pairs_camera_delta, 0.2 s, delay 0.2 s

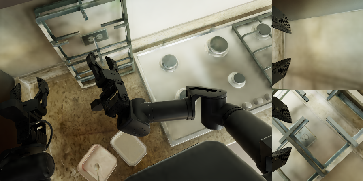R -152 -153 687, -35 -80 49, -71 -12 -69, 65. L -422 -40 654, -38 -78 50, 92 -35 16, 67. Camera 812, 0 -32 -95

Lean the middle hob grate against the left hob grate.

R: position x=+22 y=+60 z=-36 rotation rx=+0.1 ry=+0.4 rz=-0.1 grip=+1 | L: position x=+0 y=+0 z=+0 rotation rx=+0.1 ry=+0.1 rz=+0.0 grip=-1
